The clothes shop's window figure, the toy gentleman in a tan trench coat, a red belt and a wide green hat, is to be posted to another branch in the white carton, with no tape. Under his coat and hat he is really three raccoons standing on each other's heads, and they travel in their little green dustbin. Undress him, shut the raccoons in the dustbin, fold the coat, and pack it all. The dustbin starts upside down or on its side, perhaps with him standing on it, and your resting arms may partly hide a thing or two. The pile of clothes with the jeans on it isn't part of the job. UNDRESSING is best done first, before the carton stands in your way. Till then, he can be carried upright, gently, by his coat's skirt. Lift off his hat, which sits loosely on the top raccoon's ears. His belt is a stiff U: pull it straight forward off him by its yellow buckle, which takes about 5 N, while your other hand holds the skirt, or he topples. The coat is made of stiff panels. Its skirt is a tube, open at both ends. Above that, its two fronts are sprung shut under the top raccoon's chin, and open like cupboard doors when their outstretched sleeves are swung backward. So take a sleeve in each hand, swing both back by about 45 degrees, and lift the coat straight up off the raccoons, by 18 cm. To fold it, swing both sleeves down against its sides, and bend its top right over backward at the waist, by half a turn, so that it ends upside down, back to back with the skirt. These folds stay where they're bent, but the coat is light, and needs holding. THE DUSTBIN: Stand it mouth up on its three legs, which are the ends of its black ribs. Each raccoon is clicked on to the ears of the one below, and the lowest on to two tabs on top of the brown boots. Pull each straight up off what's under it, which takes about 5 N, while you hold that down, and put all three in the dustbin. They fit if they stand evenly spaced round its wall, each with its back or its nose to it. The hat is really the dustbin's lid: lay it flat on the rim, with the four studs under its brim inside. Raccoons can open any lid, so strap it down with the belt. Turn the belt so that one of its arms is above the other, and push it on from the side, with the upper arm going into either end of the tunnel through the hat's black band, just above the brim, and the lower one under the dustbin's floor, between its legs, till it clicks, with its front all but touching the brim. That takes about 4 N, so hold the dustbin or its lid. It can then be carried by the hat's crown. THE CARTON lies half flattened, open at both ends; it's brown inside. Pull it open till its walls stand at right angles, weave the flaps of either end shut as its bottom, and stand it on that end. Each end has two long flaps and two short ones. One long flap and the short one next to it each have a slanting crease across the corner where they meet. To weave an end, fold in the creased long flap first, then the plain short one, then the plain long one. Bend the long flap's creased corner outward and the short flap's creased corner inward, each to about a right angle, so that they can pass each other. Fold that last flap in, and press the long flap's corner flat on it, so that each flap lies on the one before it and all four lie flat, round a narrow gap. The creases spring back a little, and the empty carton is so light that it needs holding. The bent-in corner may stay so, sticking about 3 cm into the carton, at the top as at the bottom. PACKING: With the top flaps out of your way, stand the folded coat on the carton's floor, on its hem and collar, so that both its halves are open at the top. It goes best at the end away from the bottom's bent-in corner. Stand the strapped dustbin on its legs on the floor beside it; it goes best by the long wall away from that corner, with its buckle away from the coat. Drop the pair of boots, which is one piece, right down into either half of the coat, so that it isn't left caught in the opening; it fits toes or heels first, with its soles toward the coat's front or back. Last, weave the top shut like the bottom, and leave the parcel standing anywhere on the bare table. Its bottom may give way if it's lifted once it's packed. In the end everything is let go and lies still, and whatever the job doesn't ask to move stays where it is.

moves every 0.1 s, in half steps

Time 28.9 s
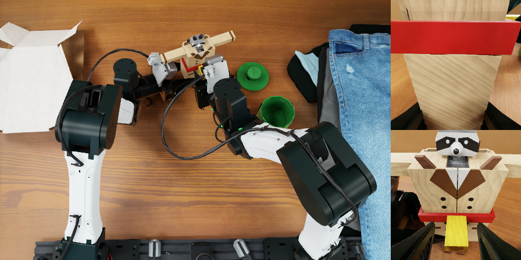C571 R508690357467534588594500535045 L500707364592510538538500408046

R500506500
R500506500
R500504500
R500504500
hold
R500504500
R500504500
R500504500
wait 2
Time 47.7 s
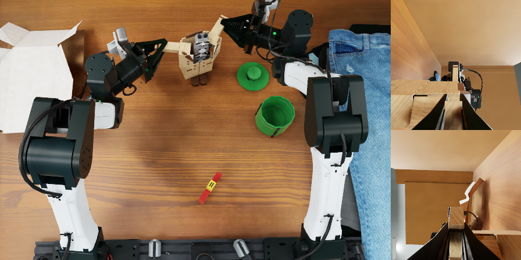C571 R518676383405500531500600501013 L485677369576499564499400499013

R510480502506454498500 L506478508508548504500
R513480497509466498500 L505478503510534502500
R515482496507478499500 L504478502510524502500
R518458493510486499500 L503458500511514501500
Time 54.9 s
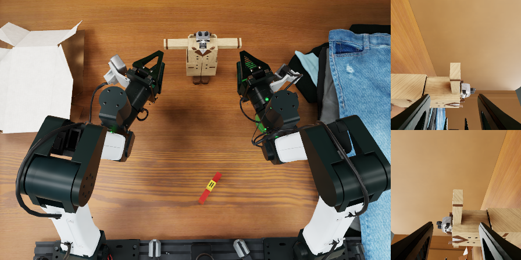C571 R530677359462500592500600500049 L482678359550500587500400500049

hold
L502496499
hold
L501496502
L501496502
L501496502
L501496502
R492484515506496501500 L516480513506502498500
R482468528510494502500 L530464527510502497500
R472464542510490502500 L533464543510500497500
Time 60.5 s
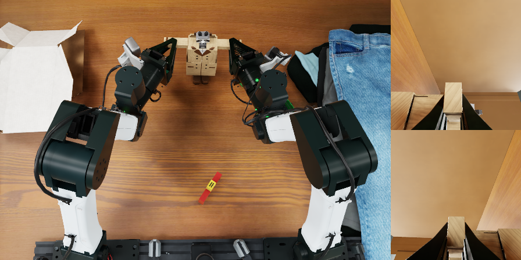C571 R525677371460499592499600501012 L490678370551499586499400500013

R499504498499498498494 L500498500501500502494
R499502498499498498495 L500500500501500502495
R500504500499498498495 L500500500501500502495
R499504498499498498505 L500500500500500503505
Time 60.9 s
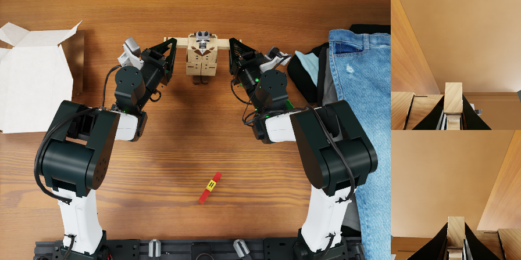C571 R525677371460499592499600501012 L490678370551499586499400500013

hold
hold
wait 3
R505486512503494497500 L502482509506504501500
R512468524509488498500 L503464519510510499500
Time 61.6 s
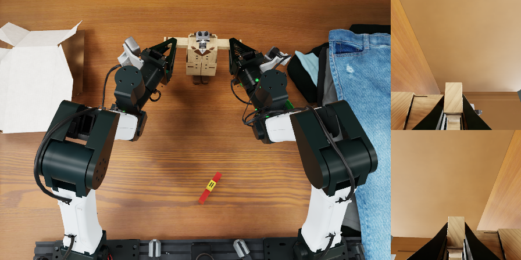C571 R525678371459499591499600500012 L490678371552500586499400500013

R508468525509474498500 L502466522510522499500
R509468524510466497500 L502468522511530501500
R508470522512460498500 L501470520513538500500
R505472522510456497500 L500472518511542501500
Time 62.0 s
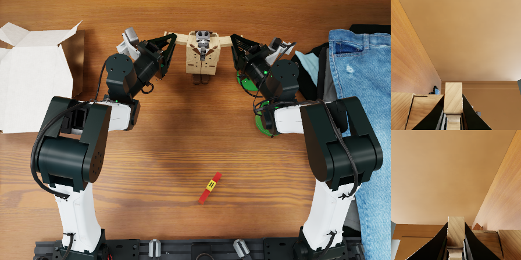C571 R526677373447500585499600500012 L490677373562500578500400500013

R504474520510454497500 L501472517511546501500
R505472519510452497500 L503472516513546500500
R506472516512452495500 L503472513513548500500
R507474515510452497500 L505474512511548501500
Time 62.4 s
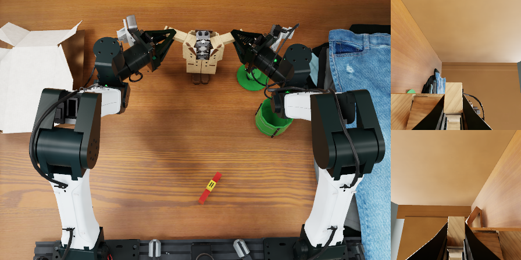C571 R526677377427501568500600499012 L490677376580501560500400501013

R506476513512452498500 L503474510511548501500
R507476512513452497500 L503474510514548501500
R506476510512452495500 L504476507513546500500
R506476508512454495500 L504476507511546501500
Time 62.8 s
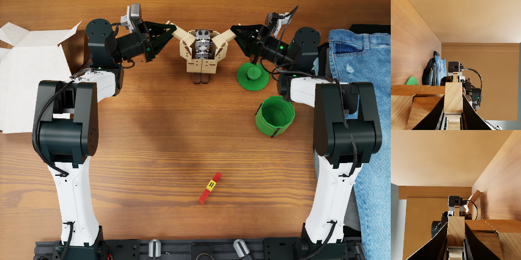C571 R525677379413500549500600499012 L491677379592500539500400501013

R509478505513462497500 L504476505511536501500
R510478502512472498500 L503476500513528500500
R499494496506484498500 L501494492507518499500
R488510492499492498500 L498510488500510500500
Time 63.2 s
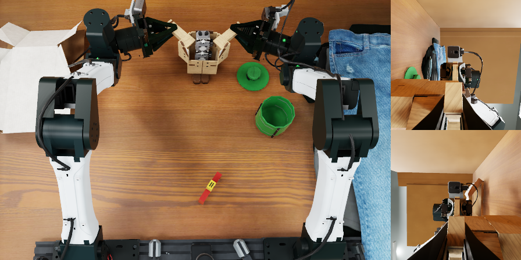C571 R525677379407500537500600500012 L491677378596500527500400500013

R490510498 L499508493
R497506500 L497504497
R497504500
R497504500
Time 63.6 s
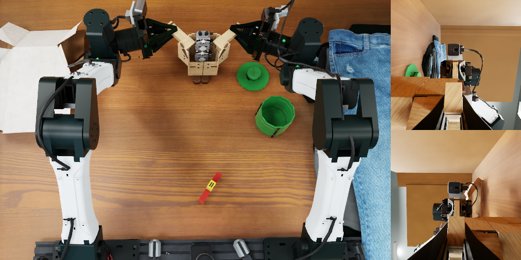C571 R525677379407500537500600499012 L491678378597500525500400501013

R497504500
R497504500
R497504500
hold
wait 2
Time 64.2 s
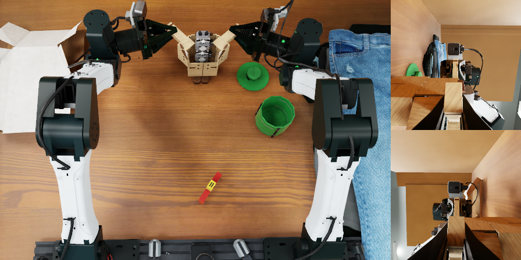C571 R524678379407501537500600499012 L491678377597500525500400501013

hold
hold
hold
R500468503507500499500 L500466503507500499500
R500440503511500501500 L501436504513500500500
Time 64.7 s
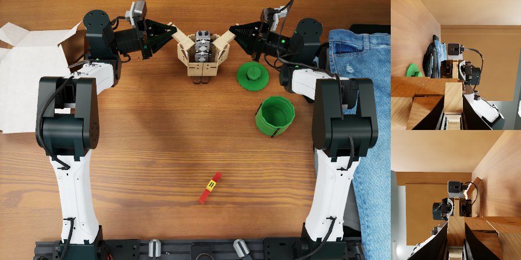C571 R524678379407501537500600499012 L491678377597500525500400501013

R501410504516500500500 L501408504514500498500
R501380507518500500500 L502380506517500499500
R503358503520500502500 L504356505518500500500
R505340496521500500500 L503340500521500500500
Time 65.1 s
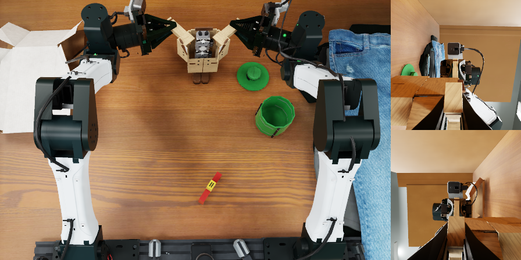C571 R524672380407501537500600498012 L491672378597500525500400502013

R506340492521500500500 L505340496520500499500
R507348489521500500500 L506348492520500499500
R508358488517500502500 L508358491516500500500
R510362487514500501500 L508362488513500500500
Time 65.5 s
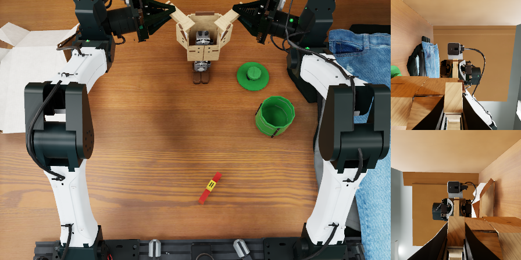C571 R524659380407501537500600499012 L491659379597500525500400500013

R508358485516500500500 L508358488514500498500
R509354482518500500500 L510354484517500499500
R509352480518500500500 L510352484517500499500
R510354478518500500500 L510352481517500499500
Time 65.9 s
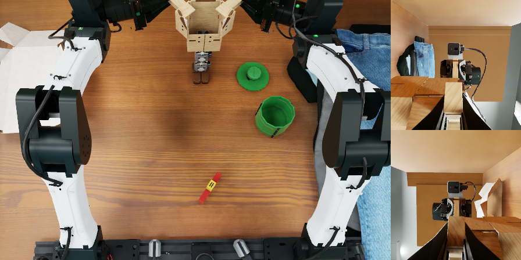C571 R524647380407501536501600499012 L490647379597500525500400500013

R509354477518500500500 L512354480517500499500
R509356474518500500500 L514354476517500499500
R511358473517500502500 L515356474516500500500
R513360471517500502500 L514358473516500500500
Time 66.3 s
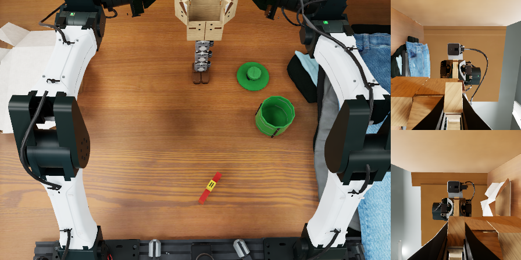C571 R524635380407501536501600499012 L490636379597500525500400500013

R513374471518500500500 L514372473517500499500
R513388471518500500500 L515388472517500499500
R505442481508500501500 L510440481506500498500
R497488490498500501500 L504486489497500500500
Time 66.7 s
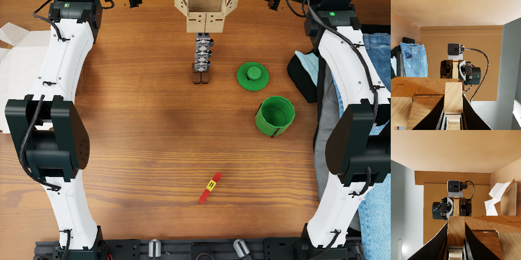C571 R524629380407500536501600501012 L490630379597500525500400498013

R497490490 L505488491
R502490490 L505488491
R502488490 L505486491
R504488492 L505486491
R502486490 L505484491
R504486492 L505484491
R504486492 L505484491
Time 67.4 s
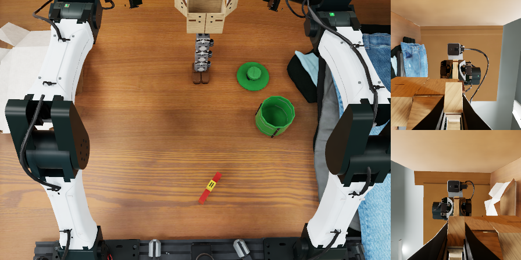C571 R524630380407500536501600501012 L490630379597500525500400499013

R504486492 L505484491
R502486490 L505484491
R502486490 L505484491
R502486490 L505484491
R502484490 L505484491
R504482492 L505482491
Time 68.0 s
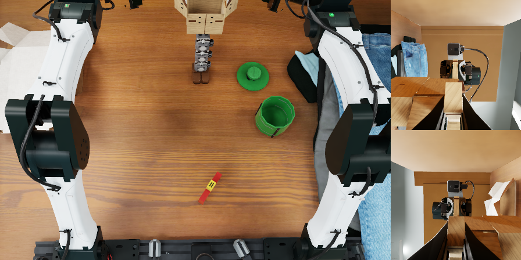C571 R524630380407501536501600499012 L490631379597500525500400500013

R504482492 L504482492
R504480492 L504480492
R504480492 L504480492
R501460473508504501500 L499460477506494498500
R500440453513506500500 L495440465512488498500
R495438426516510500500 L488438439510482497500
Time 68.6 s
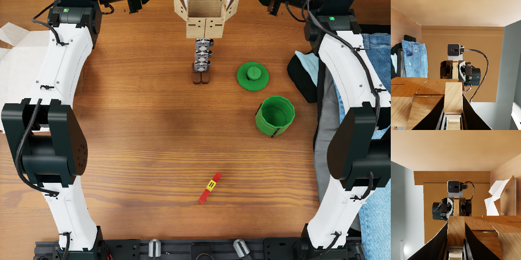C571 R524629376407501536500600499012 L490630375596500527500400501013

R491440408516514500500 L483440420509478498500
R489468402513518500500 L480466410505476496500
R487494407511520501500 L477492413503474497500
R487528419508524501500 L489526421499474496500
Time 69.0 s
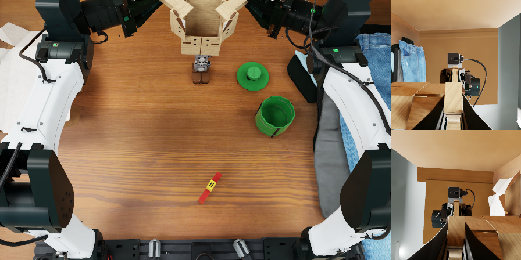C571 R522626359409498542500600504012 L487626359593499537500400496013

R489550431506528501500 L499548428499474496500
R493566448503530500500 L502566443498472494500
R495574460503532500500 L500574456498472494500
R499594477500532500500 L504590473493474495500
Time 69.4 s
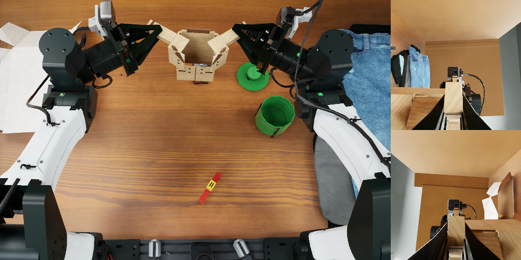C571 R520637350414498551500600505012 L485637349587498550500400496013

R501614489496532498500 L504606486492474496500
R502616496496528498500 L506612495492476496500
R503614503497526497500 L507614499492480496500
R504620505496524498500 L509620505489482496500
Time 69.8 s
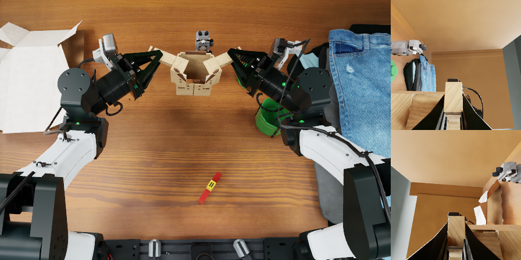C571 R519655347422496563499600506012 L484655345579496562500400495013

R504626505495522497500 L511626507489484496500
R504616505495520497500 L509618505489486496500
R503606503493518495500 L509610505489488496500
R503584503496514495500 L509588505489492496500
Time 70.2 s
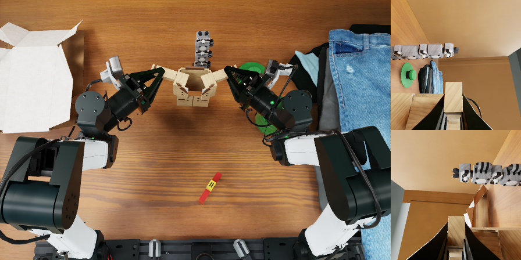C571 R519672347428497569499600504012 L484672345574497568500400496013

R503568503496510495500 L509570505490494498500
R503552503499508496500 L510554502492496496500
R503546500499508496500 L511548501495498497500
R503538500499506496500 L510542502495500497500
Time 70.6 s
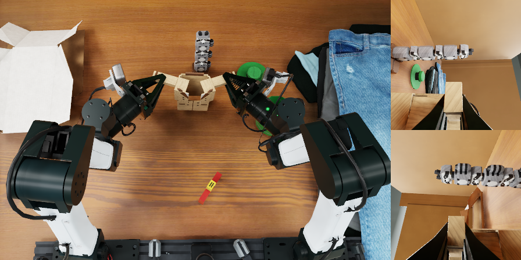C571 R520679347430497571499600503012 L484679345572498569500400497013

R503532500499506496500 L510536499493500498500
R503524500497504497500 L504528499494502499500
R503522500493504498500 L497524500
R503520500495504497500 L497522500
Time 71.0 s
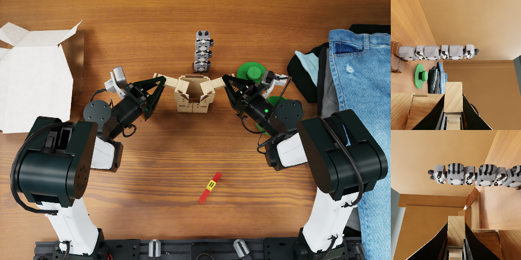C571 R520681347430498571499600502012 L484681345572498570500400498013

R503518500495504497500 L502522499
R503516500 L502520499
R503516500 L502518499
R503514500 L502516499
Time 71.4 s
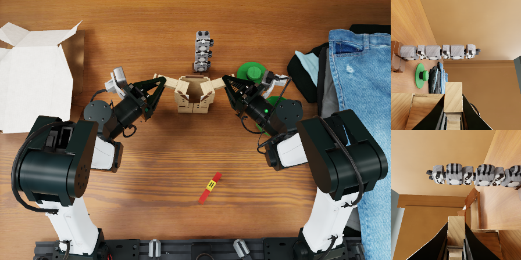C571 R520682347430498571499600502012 L484682345572499569500400498013

R503514500 L502516499
R503514500 L503516500
R503514500 L503516500
R503512500 L503514500
R501510502 L503512500
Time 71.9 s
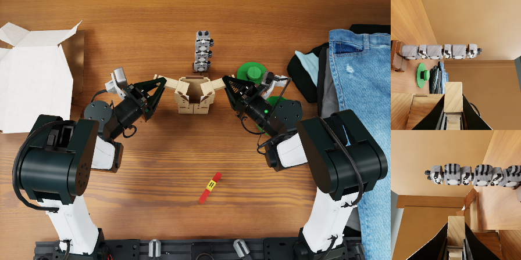C571 R520683347430499572500600501012 L484683345572499569500400499013

R501508502 L501510502
R500508500 L501510502
R500508500 L500508500
R500508500 L501508502
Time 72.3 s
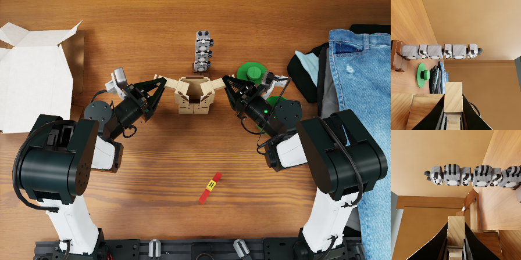C571 R520683347431499572500600501012 L484683345572499569500400499013

R502508499 L501508502
R502508499 L501508502
R500508500 L501508502
R502508499 L501508502
R500506500 L501508502
R500504500 L501504502
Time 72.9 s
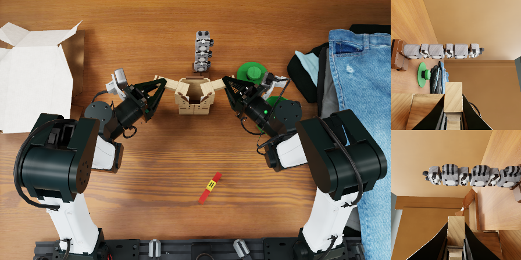C571 R520683347431500572500600500012 L484684345572499569500400499013

hold
hold
R500502500500500500537 L501502502498502501537
R500502500500500500537 L501502502498502501537
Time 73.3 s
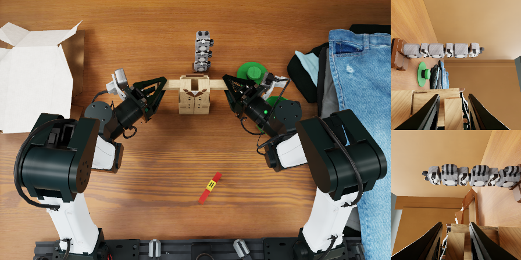C571 R520684347431500572501600500039 L485684345573499568499400499039

R500502500500500500520 L500500503500500500520
L498500504
L498502504
L498502504
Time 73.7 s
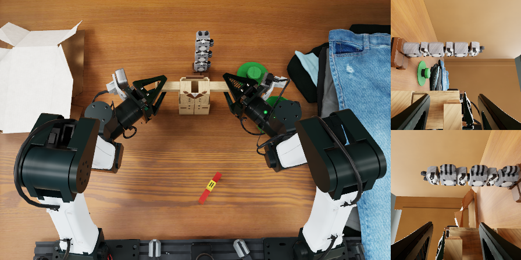C571 R520684347431501572501600500049 L485684344573499568499400499050

L498502504
L498502504
L498502504
L498502504
L498502504
L498502504
L498502504
L498502504
L498500504
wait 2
R502488499500504497500 L503488500498494504500
R502476496499506493500 L508478501497490505500
R505476493488516486500 L505470496490478513500
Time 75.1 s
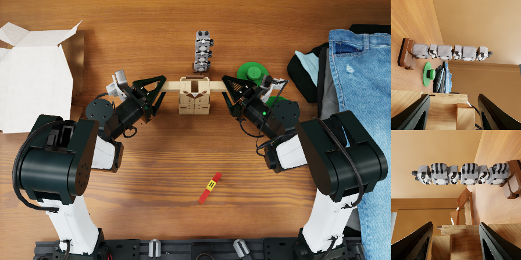C571 R520686346431506573503600495049 L484686345572504570500400506050

R508462491485524482500 L502464490487472522500
R507442502485532482500 L499454496485464526500
R510428515484538484500 L494444508487458529500
R515432518483542483500 L489448509483454527500
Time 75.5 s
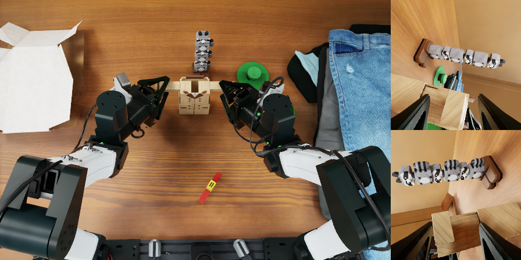C571 R519687342443533575516594471049 L485685343557530576511405529050

R517430520483544483500 L485448510481452527500
R517436517484542484500 L481458505481456524500
R518442516487540487500 L481462505484458521500
R517444520495532494500 L484466506493468514500
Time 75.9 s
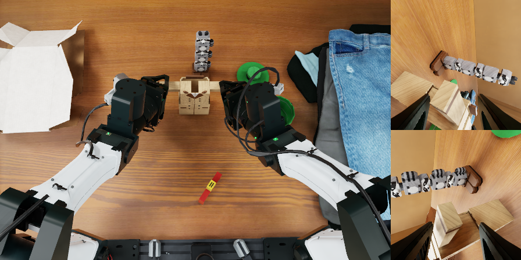C571 R520687340460552575524585453049 L484684343539550577519413547050

R515444521503524500500 L488466505501476507500
R521478516501518502500 L482500497499484506500
R526512507497512500500 L478534490495492507500
R522522505498508501500 L483542489494496505500
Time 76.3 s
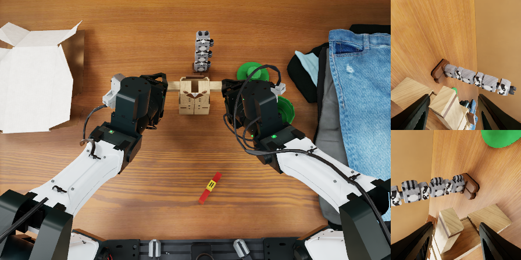C571 R522686341467555577523583450049 L482684344530553579517415550050

R521530503498506501500 L490550485494500505500
R510534499496506501500 L499550483494500505500
R502532496496506501500 L506544482
R499532496496506501500 L510544484
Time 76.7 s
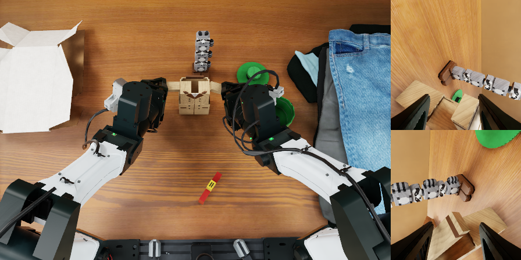C571 R522691342468555577523583450049 L482689343529554579518416551050

R500530497496508501500 L508542485
R495528497496506501500 L513544481495498504500
R492526496497506503500 L516544479494500502500
R482510507501506504500 L523536484
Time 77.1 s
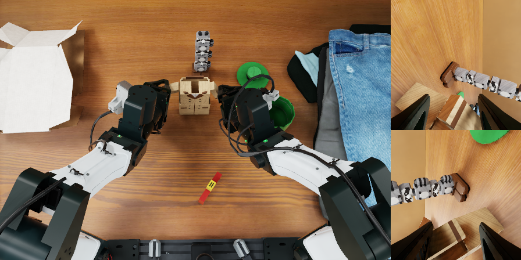C571 R520695341468556577523583449049 L483692344528553580517415550050

R476496515502504506500 L527528488496500501500
R472488516505504506500 L534510497502502499500
R465476521506504508500 L539492506506502498500
R464472520506504508500 L538488505
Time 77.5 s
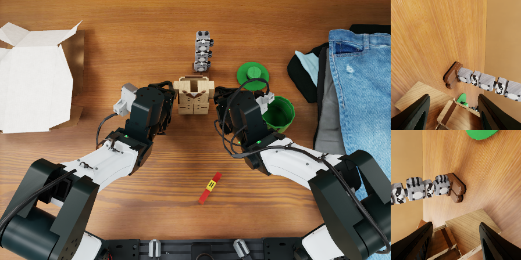C571 R518697342472556578522583449049 L485695345525553581516415551050

R462472516505500509500 L544488500504504499500
R461476509505498509500 L546492493503508497500
R458478506502494509500 L549494490500512497500
R457478505502492509500 L549494487500516497500
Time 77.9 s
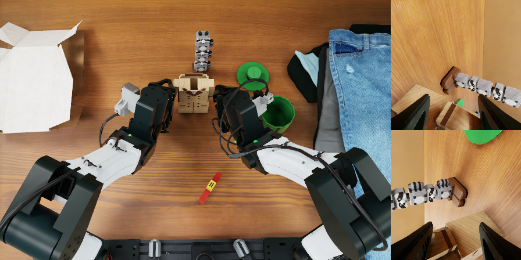C571 R519697343475555580520583448049 L485695346521553582514415551050

R457478505502490509500 L551494486500518497500
R464496491497488505500 L539514475494520499500
R472512479493488504500 L529534466488522502500
R471512480493488504500 L529532466488522502500
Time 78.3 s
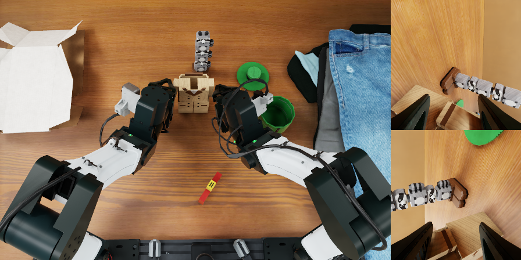C571 R519697343476555580520583448049 L485695346520553583514415551050

R471512480493488504500 L530532464488522502500
R471510480493488504500 L530532464488522502500
R471512480493486504500 L530532467488522502500
R471510480493486504500 L530530467488522502500
R471510480493486504500 L530530464488522502500
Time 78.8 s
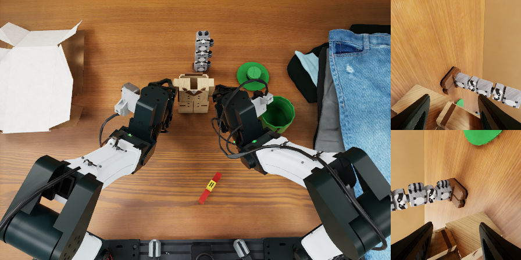C571 R519697343477555580520583448049 L485695346521553582514415551050

R472510482493486504500 L529530466488522502500
R472510482493486504500 L529530466490520503500
R472510482494486505500 L530530467490520503500
R471510480494486505500 L529530466490520503500
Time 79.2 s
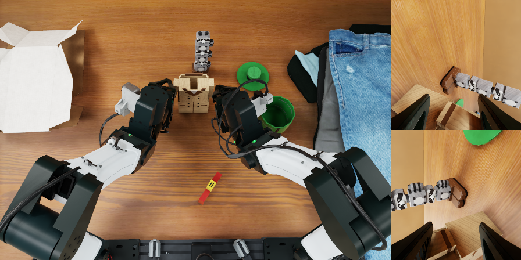C571 R519697343477556580520583448049 L485695346521553582514415551050

R471510480493486504500 L529530466490520503500
R470508483494488505500 L529530466490520503500
R472506485494488505500 L529530466490520503500
R472506485494488505500 L529530466490520503500
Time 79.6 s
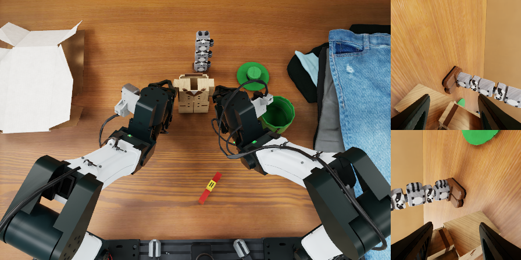C571 R519698343477556580520583448049 L485695345521553582514415551050

R472506485494486505500 L530526470491520502500
R469504484495486507500 L528516477494516502500
R469504484495486507500 L526512481496516501500
R469504484495486507500 L526512481496514501500
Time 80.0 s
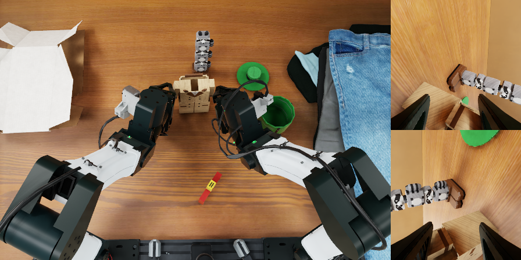C571 R519698343478556580520583447049 L485697344523555580515416553050

R469504484494486505500 L526512481496514501500
R467504483495486507500 L526510484496514501500
R466504484495486507500 L526510484496514501500
R466504484495484507500 L526508484496514501500
R466504484495484507500 L524508485496514501500
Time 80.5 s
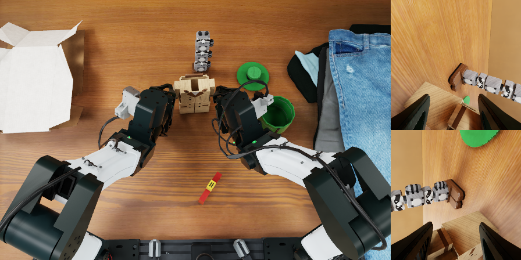C571 R519698343478556580520583447049 L485698343523556580516417553050

R466504484495484507500 L524508485497512500500
R466504484495484507500 L525504487497512500500
R466504484495484507500 L524500491500512500500
R467504486495484507500 L523498494502510499500
